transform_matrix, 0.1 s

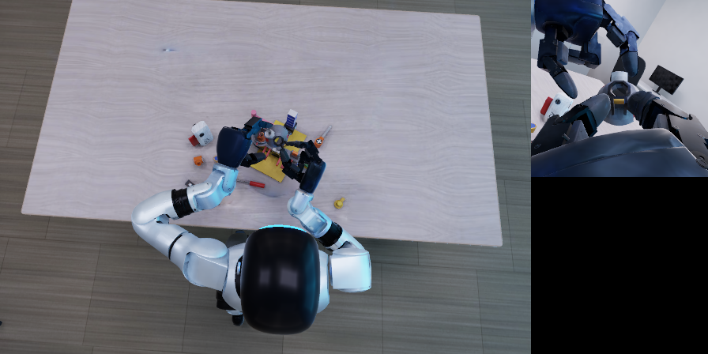R 286 -18 243, 63 77 12, 63 -59 51, 16, tips -16 79 126, -15 101 124, -51 51 53. L 298 34 251, 38 -73 -57, 73 -15 67, 70, tips 9 41 128, 8 123 135, 43 43 56. Camera 31 27 996, 23 1 -97, 3 -100 0
right matrix: -0.459 0.630 0.626 0.286 0.243 -0.589 0.771 -0.018 0.854 0.506 0.118 0.243; gripper: 0.016; thumb: -0.016 0.079 0.126; index: -0.015 0.101 0.124; middle: -0.051 0.051 0.053
left matrix: 0.575 0.727 0.376 0.298 0.665 -0.147 -0.732 0.034 -0.477 0.671 -0.568 0.251; gripper: 0.070; thumb: 0.009 0.041 0.128; index: 0.008 0.123 0.135; middle: 0.043 0.043 0.056

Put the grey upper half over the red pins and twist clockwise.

right matrix: -0.458 0.630 0.627 0.286 0.244 -0.590 0.770 -0.018 0.855 0.505 0.117 0.243; gripper: 0.000
left matrix: 0.579 0.721 0.381 0.298 0.656 -0.134 -0.743 0.024 -0.484 0.680 -0.550 0.251; gripper: 0.077; thumb: 0.009 0.042 0.128; index: 0.008 0.122 0.135
